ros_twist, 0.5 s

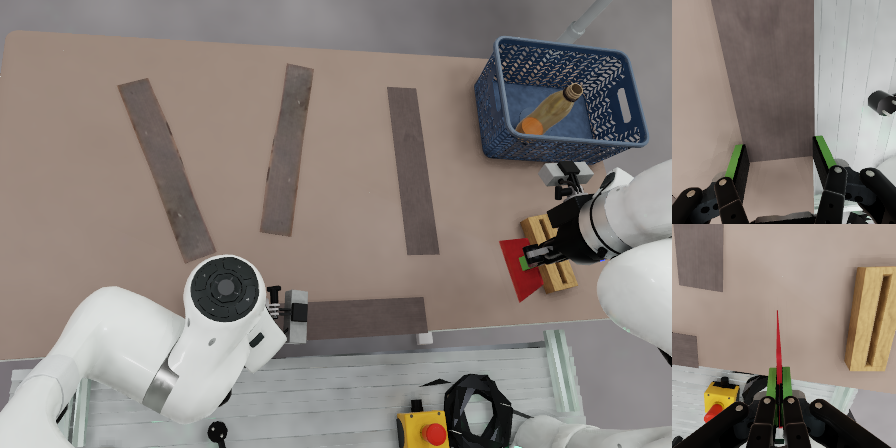R 328 -286 129, -2 6 -100, 18 -98 -6, 4. L 252 212 7, 1 -1 -100, -100 -2 -1, 64. Camera 146 208 857, 31 -21 -93, -5 -98 20

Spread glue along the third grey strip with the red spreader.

right_twist: {linear: {x: -0.091, y: 0.256, z: -0.007}, angular: {x: 0.14, y: 0.04, z: -0.02}}
right_gripper: {position: 0.000}
left_twist: {linear: {x: 0.000, y: 0.000, z: 0.000}, angular: {x: 0.00, y: 0.00, z: 0.00}}
left_gripper: {position: 0.024}
